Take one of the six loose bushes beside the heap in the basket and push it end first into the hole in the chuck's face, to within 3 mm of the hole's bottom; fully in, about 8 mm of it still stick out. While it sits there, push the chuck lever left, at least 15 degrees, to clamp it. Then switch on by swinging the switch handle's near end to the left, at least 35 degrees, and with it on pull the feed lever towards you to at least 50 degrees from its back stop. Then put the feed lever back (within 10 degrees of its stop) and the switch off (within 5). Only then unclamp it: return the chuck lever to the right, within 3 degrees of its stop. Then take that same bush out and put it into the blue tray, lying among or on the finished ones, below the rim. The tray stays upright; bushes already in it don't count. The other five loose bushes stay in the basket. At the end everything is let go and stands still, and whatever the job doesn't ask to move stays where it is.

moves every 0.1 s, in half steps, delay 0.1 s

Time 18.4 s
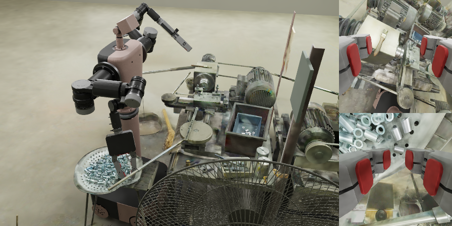C534 R445822559517593467598488517035e464684574 L535718763573563473498463407106e435699823

hold
hold
hold
hold
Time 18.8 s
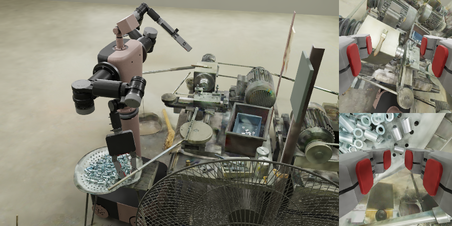C534 R445822559517593467598488517033e464684574 L535718763573563473498463407106e435699823

hold
hold
hold
hold
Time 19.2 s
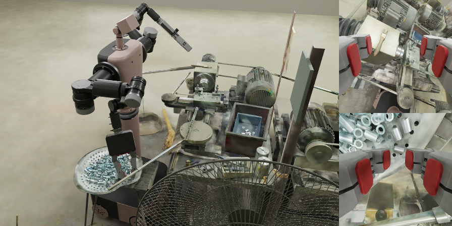C534 R445822559517593467598488517035e464684574 L535718763573563473498463407106e435699823

hold
hold
hold
hold
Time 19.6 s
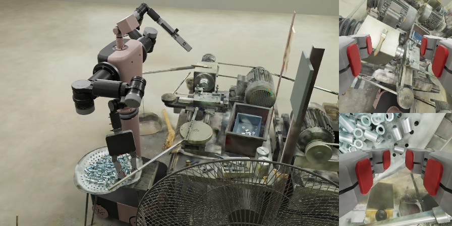C534 R445822559517593467598488517036e464684574 L535718763573563473498463407106e435699823

hold
R499502498
R501504496
R502504495
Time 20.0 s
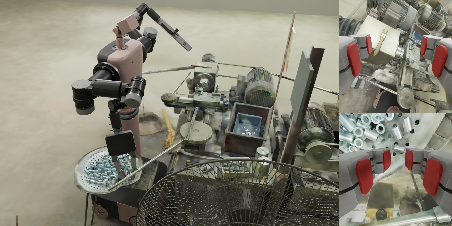C534 R445822559517593467598488517034e464684574 L535718763573563473498463407106e435699823

R503506497
R503506497
R502508499
R501508502
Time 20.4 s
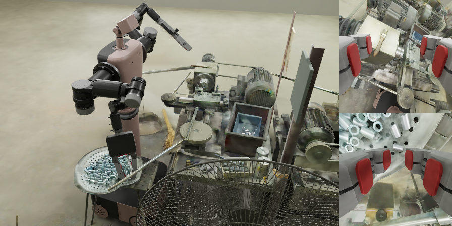C534 R446823558518593467598487516033e464685574 L535718763573563473498463407106e435699823

R501508502
R502506499
R500506500
R500504500e500498511
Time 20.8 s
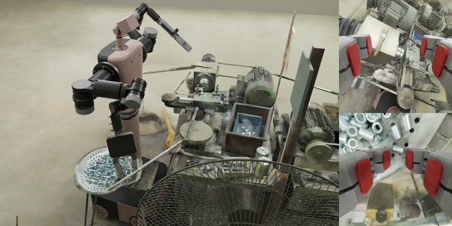C534 R446825558517593467598488517035e465686574 L535718763573563473498463407106e435699823

R500504500e500496511
hold
hold
R500500500500500500496
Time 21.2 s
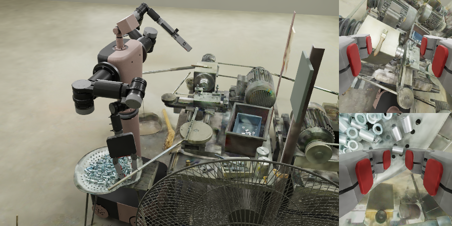C534 R446825558517593467598488517035e465686576 L535718763573563473498463407106e435699823

R500502500500500500494
hold
R500502500
R502502499500500500492
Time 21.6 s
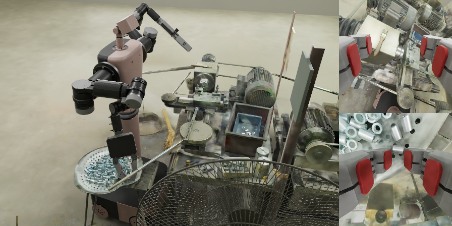C534 R446825558517593467598488517029e465687576 L535718763573563473498463407106e435699823

R500502500500500500492
R499502498500500500506
hold
R500496500
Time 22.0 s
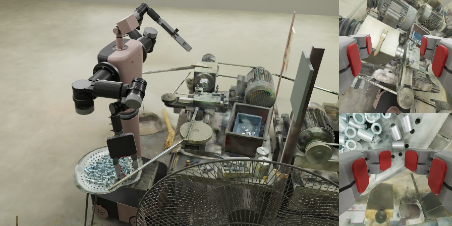C534 R446826558517593467598488517020e465687576 L535718763573563473498463407106e435699823

R500490500
R500488500
R500488500
R502482499
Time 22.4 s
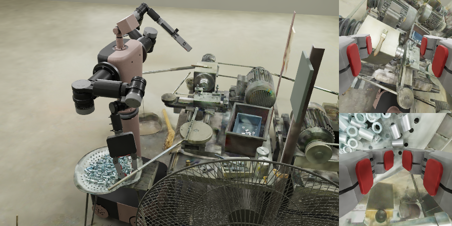C534 R446824558518593467598488517020e464684575 L535718763573563473498463407106e435699823

R502476499500504500500e488462502
R502484499e491472505
R503482497
R500476500500502500500
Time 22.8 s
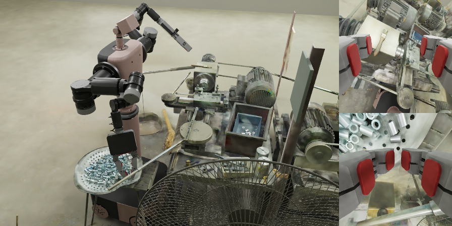C534 R446820558517593466598488515020e462678575 L535718763573563473498463407106e435699823

R500484500
R502484499500502500500
R500476500500504500500
R502482499
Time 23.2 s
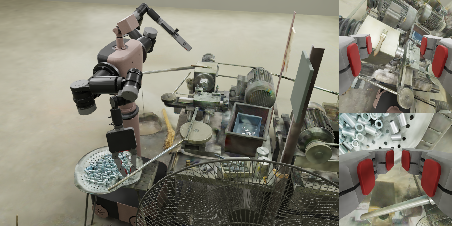C534 R446815558516593466598488513021e461673574 L535718763573563473498463407106e435699823

R502496499
Re499496509
Re499496509
hold
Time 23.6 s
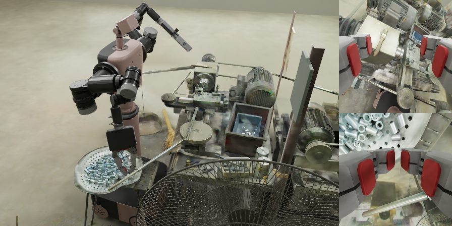C534 R446814559516593467598488513020e459671573 L535718763573563473498463407106e435699823

hold
hold
R501506502500500500514
R501512504500500500514
R501512504500500500517
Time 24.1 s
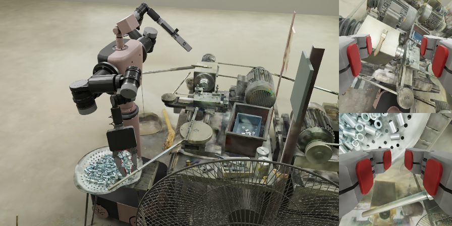C534 R446815558516593466598488512033e460671574 L535718763573563473498463407106e435699823

R499512504500500500515
R499508503
R499508503499490503500
R499510503499482504500
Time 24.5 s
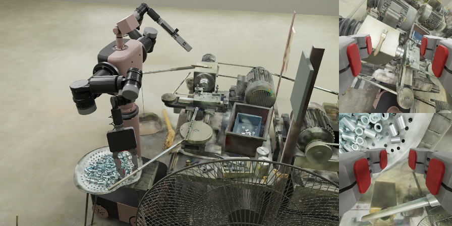C534 R446817559516593466598488513047e461674576 L535718763573563473498463407106e435699823

R499508503499488504500
R498506501499490503500e501502519
R499508503499486503500e500504523
R499508503499486504500
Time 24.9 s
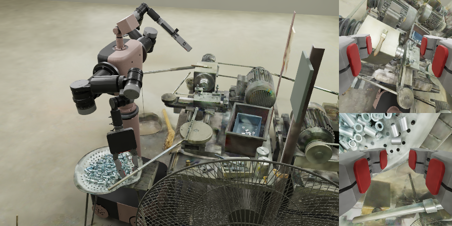C534 R446818559517593467597490523048e461675578 L535718763573563473498463407106e435699823

R501508502501492502493
R502506499500498500494
R500506500
hold
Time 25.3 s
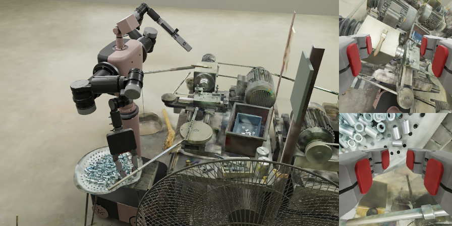C534 R446820560518593468596492528040e462677580 L535718763573563473498463407106e435699823

R500502500500500500495
R500504500500500500495
R500506500
R500504500
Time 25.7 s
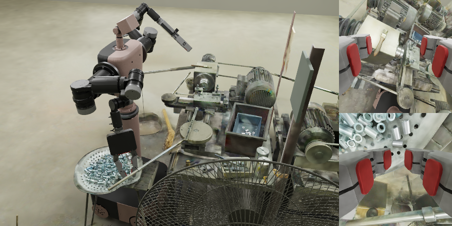C534 R446821560517593468596492528032e462678580 L535718763573563473498463407106e435699823

R500502500
R502504499
R500504500
R500504500
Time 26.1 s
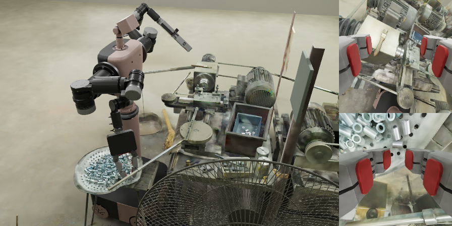C534 R446822560517593468596492528033e462679580 L535718763573563473498463407106e435699823

R501506502
R500506500
R500504500
R502504499
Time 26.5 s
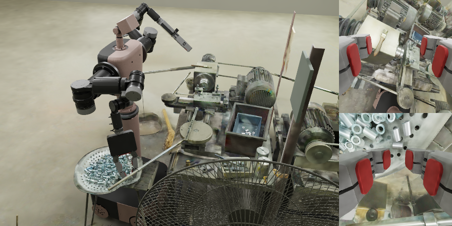C534 R446823560517593468596492528035e463680580 L535718763573563473498463407106e435699823

hold
hold
hold
hold
